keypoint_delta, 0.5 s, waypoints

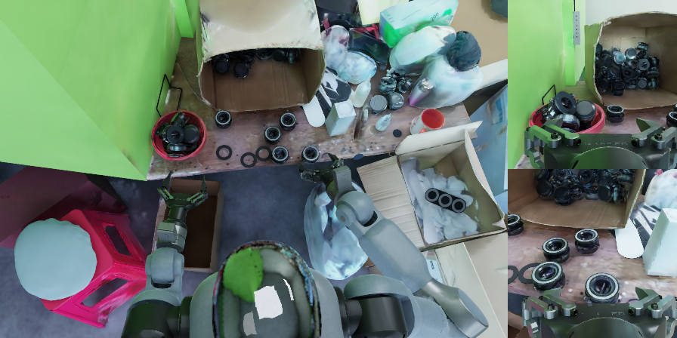R 190 1184 455, -26 62 74, 95 2 31, 103. L -215 1101 375, 11 24 97, 99 0 -11, 103. Camera 1257, -1 94 33, 100 1 0

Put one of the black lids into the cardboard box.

R506503502508508497500504495
